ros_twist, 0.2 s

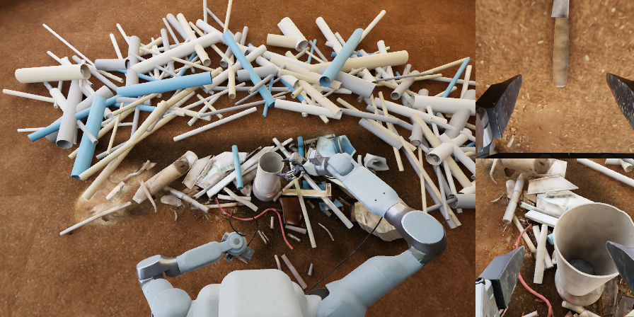R 570 -188 476, 31 65 -69, 90 -43 0, 76. L 256 50 129, 3 6 -100, -88 48 0, 76. Camera 72 42 1576, 45 -3 -89, -5 -100 1

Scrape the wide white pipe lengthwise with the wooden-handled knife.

finished: true
